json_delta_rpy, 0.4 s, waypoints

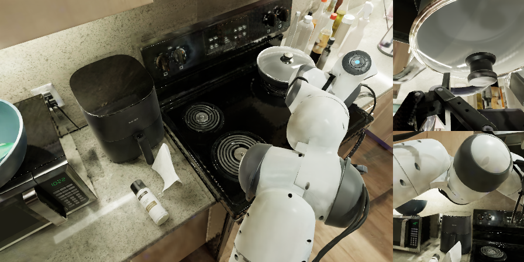R 542 -751 201, 37 -53 -77, 81 58 -1, 75. Camera 86 18 883, 55 -23 -80, -39 -92 0

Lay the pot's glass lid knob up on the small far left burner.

{"arm": {"position": {"x": 7.1, "y": -3.5, "z": -9.3}, "rotation": {"roll": 1.4, "pitch": 0.2, "yaw": 0.6}, "grip": 0.84}}
